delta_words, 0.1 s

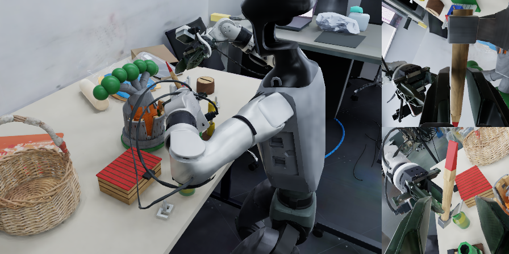R -17 356 835, -50 26 -83, -66 51 55, 43. L -14 411 774, -1 35 94, -87 45 -18, 14. Camera 609, 0 55 84, 100 -1 0

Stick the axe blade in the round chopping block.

R right 1 up 1 near 2 ccw 1 open 1 L left 3 up 5 tipaway 1 tipleft 1 close 14
